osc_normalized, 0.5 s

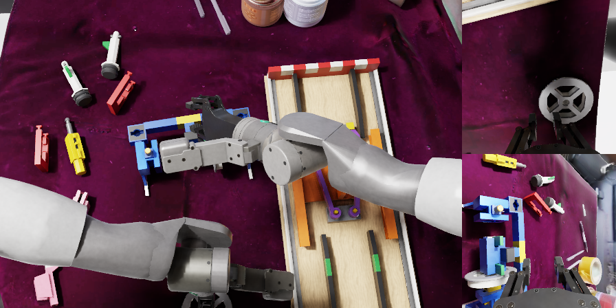R 499 93 176, 45 61 -65, 73 16 66, 33. L 237 55 60, 1 -3 -100, -100 1 -1, 23. Camera 126 13 1113, 32 2 -95, 6 -100 0

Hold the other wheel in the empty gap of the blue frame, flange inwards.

[0.000, 0.000, 0.000, 0.000, 0.000, 0.000, 0.07, -0.018, 0.006, -0.032, 0.036, 0.035, -0.074, 0.35]
